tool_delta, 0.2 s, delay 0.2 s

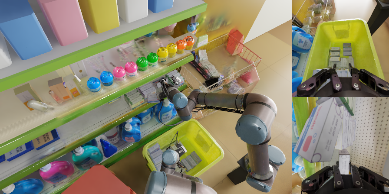R 111 982 822, -27 49 83, -29 -86 41, 35. L 201 1225 384, 26 92 29, 53 11 -84, 46. Camera 1584, 0 81 58, 100 0 0

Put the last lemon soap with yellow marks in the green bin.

R470443365503500499466 L470378362546483509500
